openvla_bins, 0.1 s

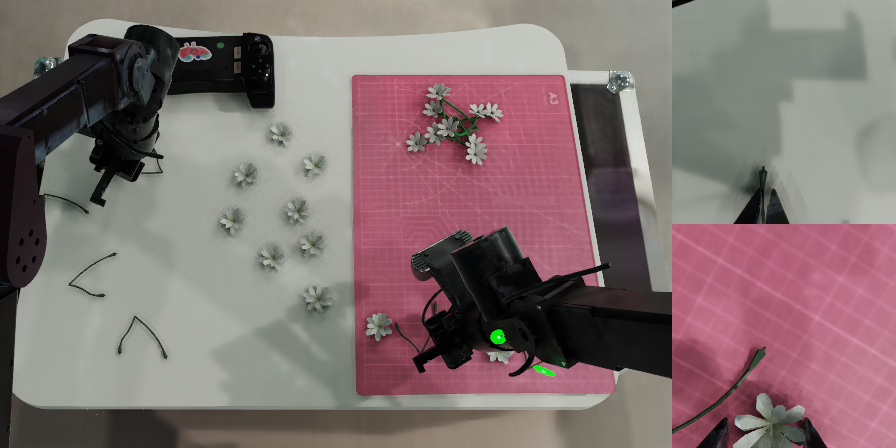R 144 122 861, -17 17 97, 87 -44 23, 35. L -278 -77 949, -35 29 89, 33 -85 41, 3. Camera 845, 1 -42 -91

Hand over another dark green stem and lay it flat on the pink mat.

128 128 128 128 128 128 102 128 128 128 128 128 128 0
